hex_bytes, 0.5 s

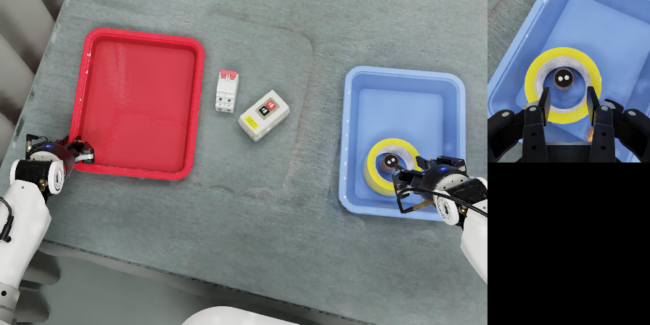R 320 1130 297, -19 84 50, 93 0 36, 42. L -353 1194 367, 3 81 58, -100 1 4, 21. Camera 1237, 0 97 26, 100 0 0

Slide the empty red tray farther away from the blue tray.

77C8606EA80080080085E56C9169D88818078B8FFF
